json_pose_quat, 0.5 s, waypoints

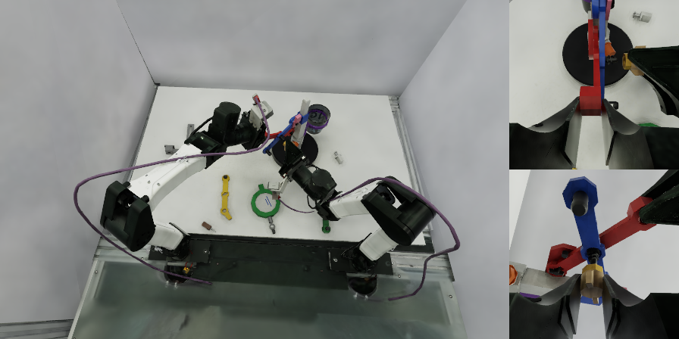R 331 -44 191, 75 66 1, -26 28 93, 23. L 336 45 233, 56 -70 -43, -78 -62 0, 20. Camera -159 42 930, 47 3 -88, 6 -100 0
{"right": {"position": [0.331, -0.044, 0.191], "rotation": [0.413, 0.161, 0.685, 0.578], "gripper": 0.023}, "left": {"position": [0.336, 0.045, 0.233], "rotation": [0.230, 0.763, -0.367, 0.480], "gripper": 0.020}}

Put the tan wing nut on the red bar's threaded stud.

{"right": {"position": [0.337, -0.040, 0.193], "rotation": [0.414, 0.165, 0.685, 0.577], "gripper": 0.000}, "left": {"position": [0.335, 0.044, 0.233], "rotation": [0.227, 0.763, -0.367, 0.482], "gripper": 0.000}}
